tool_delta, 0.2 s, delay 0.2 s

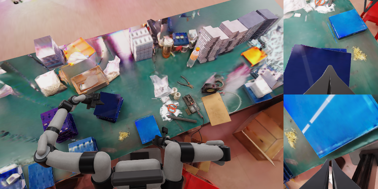R 89 1267 154, -49 84 22, 78 53 -32, 4. L -262 1046 365, 74 67 -2, -3 0 -100, 0. Camera 1354, 0 92 38, 100 0 0

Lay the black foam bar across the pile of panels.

R544491470494491467510 L500500500
